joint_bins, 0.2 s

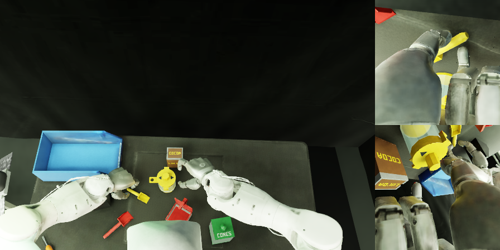R joints 89 -46 -15 103 -84 -5 -27, 463 -24 153, 4 46 -89, -100 -1 -5, 43, tips -55 -69 198, -54 -122 197, -28 -80 96, -7 -84 89, 10 -90 78. L joints 87 -47 -32 82 -104 -12 6, 443 191 18, -2 -9 -100, 87 -49 3, 20, tips -42 79 193, -40 106 192, -26 77 97, -6 78 93, 13 85 83. Camera 68 -38 1311, 47 0 -88, 1 -100 1

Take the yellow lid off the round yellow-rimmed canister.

121 148 132 113 138 123 123 112 128 128 128 128 128 128 128 128 128 128 128 128 128 128 128 140 118 129 143 129 138 127 102 126 124 130 127 133 130 128 128 128 128 128 128 128 128 128
